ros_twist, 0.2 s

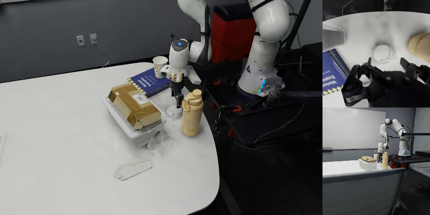R 358 -108 77, -1 -1 -100, 4 100 -1, 88. Camera 704 735 935, -21 -68 -70, -95 30 0

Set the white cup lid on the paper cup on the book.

twist: {linear: {x: 0.001, y: -0.002, z: 0.000}, angular: {x: 0.00, y: 0.00, z: 0.00}}
gripper: {position: 0.088}
